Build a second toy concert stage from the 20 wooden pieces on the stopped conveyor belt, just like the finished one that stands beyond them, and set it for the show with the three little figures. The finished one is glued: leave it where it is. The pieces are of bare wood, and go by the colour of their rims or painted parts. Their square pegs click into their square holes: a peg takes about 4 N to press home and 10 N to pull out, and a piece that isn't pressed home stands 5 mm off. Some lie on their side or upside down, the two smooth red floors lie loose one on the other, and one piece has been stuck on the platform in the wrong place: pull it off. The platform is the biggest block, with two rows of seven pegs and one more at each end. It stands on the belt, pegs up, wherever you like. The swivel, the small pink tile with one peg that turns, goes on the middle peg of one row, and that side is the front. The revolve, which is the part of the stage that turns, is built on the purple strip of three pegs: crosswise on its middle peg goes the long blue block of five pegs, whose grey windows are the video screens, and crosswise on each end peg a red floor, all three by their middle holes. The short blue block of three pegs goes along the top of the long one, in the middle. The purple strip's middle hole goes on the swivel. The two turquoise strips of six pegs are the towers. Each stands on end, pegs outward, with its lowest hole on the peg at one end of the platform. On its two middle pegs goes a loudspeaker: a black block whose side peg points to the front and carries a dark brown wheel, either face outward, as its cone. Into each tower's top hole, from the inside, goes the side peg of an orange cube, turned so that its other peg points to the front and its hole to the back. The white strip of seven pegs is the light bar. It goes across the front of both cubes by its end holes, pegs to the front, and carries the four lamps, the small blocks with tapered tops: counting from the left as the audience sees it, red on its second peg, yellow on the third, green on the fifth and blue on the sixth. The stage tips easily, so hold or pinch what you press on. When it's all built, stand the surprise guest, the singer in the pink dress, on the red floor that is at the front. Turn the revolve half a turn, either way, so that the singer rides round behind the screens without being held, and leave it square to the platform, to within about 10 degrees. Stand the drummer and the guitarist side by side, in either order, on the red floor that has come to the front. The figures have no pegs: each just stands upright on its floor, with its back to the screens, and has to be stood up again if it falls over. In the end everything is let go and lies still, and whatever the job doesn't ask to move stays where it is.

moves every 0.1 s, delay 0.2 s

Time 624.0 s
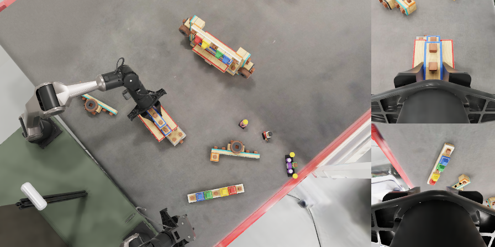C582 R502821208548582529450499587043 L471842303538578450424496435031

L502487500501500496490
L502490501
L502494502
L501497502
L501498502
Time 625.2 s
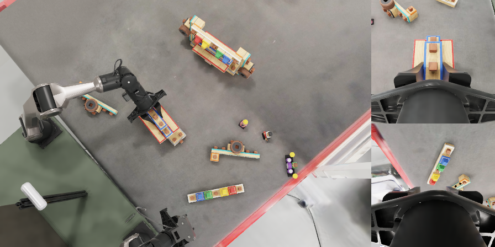C582 R502821208548582529450499587043 L472838302541577451423500436031

L499502500500499500490
L498505499
L497507499
L496510499499499501490
L497511498
L497511498
L498510500499499502490
L498509502
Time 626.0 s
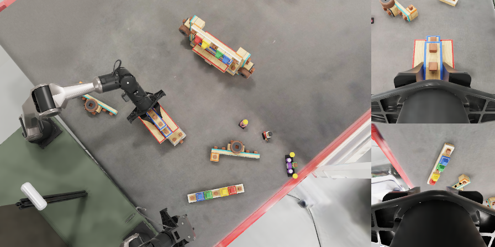C582 R502821208548582529450499587043 L471840302542577451424500435031

L497510502
L497511501
L498512501
L498512501
L500511499
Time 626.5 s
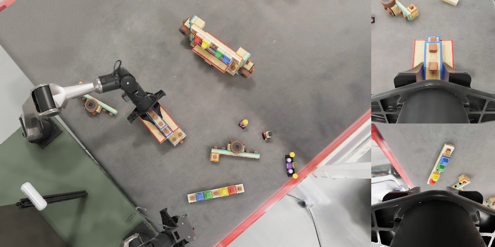C582 R502821208548582529450499587043 L471841302542577452424501435031

L501511497
L502511497
L503510498
L504508498
L505507498
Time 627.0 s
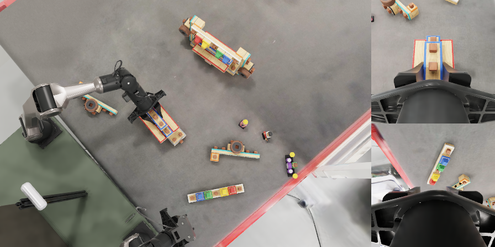C582 R502821208548582529450499587043 L472842302542577452425500434031

L501507500
L497508502
L497508502
L497508500
L497508500
L497508500
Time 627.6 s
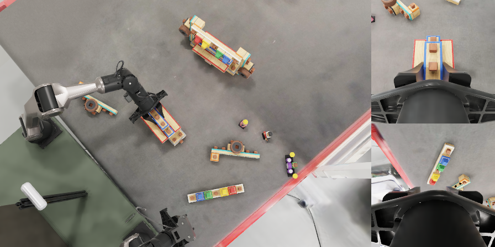C582 R502821208548582529450499587043 L473842302543577452425501434031

L497508500
L497508500
L498507500
L498506500
L498506500
L498506500
L498506500
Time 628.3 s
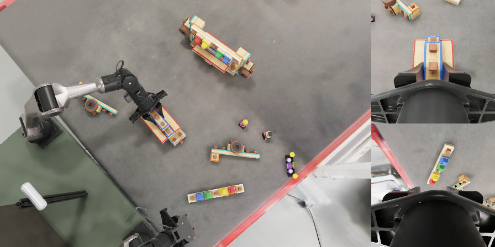C582 R502821208548582529450499587043 L473842302543576452425500434031

L498505500
L499505500
L499505500
L499504500
L499504500
L499504500
L499504500
L499504500
L497502501
L496500502
L495500502
L493501502
L492501503
L491501502
L491501502
L491501502
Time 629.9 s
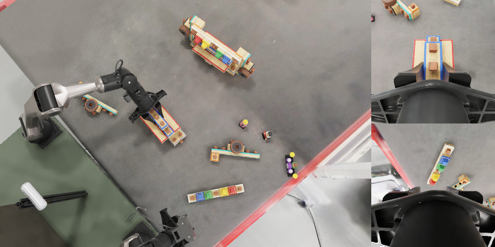C582 R502821208548582529450499587043 L472842302543576451425500434031

L494501503
L497501503
L498501501
L500501499
L501500499
L503500499
L505500500
